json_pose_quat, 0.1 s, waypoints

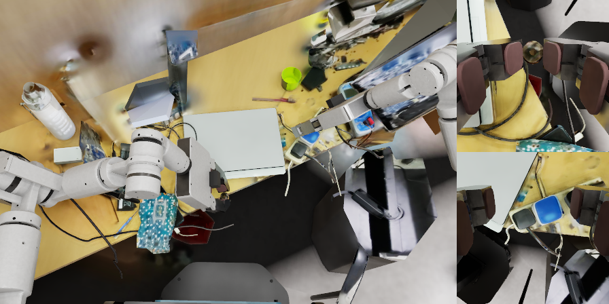R 597 -253 169, 24 29 -93, 51 -85 -14, 101. L 390 2 79, 0 -34 -94, -100 -2 1, 25. Camera 73 -18 1241, 37 1 -93, 2 -100 0
{"right": {"position": [0.597, -0.253, 0.169], "rotation": [0.114, -0.948, -0.253, -0.155], "gripper": 0.101}, "left": {"position": [0.390, 0.002, 0.079], "rotation": [0.122, 0.704, -0.689, 0.121], "gripper": 0.025}}

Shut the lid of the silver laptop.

{"right": {"position": [0.597, -0.254, 0.169]}, "left": {"position": [0.393, 0.001, 0.080], "rotation": [0.124, 0.704, -0.689, 0.124]}}
